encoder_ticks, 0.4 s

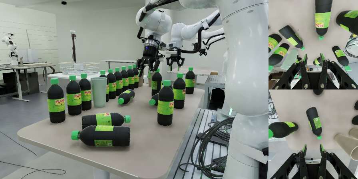R joints 25 -24 -29 -140 -12 119 -82, 426 -456 157, 0 5 -100, 100 -8 0, 55. L joints -22 18 -26 -93 25 95 49, 471 49 170, 6 35 -93, -98 21 1, 56. Camera 98 962 315, 42 -88 -22, -90 -43 1
2332,1776,1719,454,1917,3401,1120,55,1793,2258,1750,986,2331,3132,2604,56

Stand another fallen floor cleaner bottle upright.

2362,1850,1663,482,1951,3444,984,56,1768,2390,1798,1140,2370,3064,2545,56
